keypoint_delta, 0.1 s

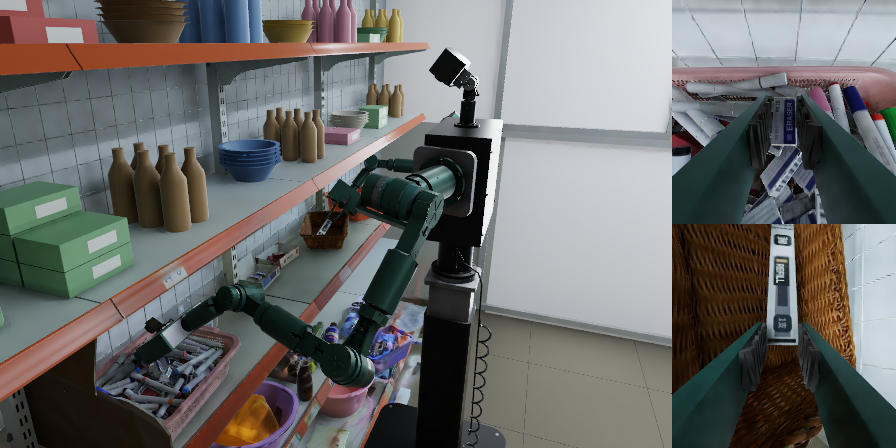R -24 720 2029, -60 72 -35, -80 -58 16, 26. L -446 677 986, -75 61 26, 33 0 95, 20. Camera 779, 0 34 94, 100 0 0

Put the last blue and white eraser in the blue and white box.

R496500499483490508525521499 L500500500494500481506500519
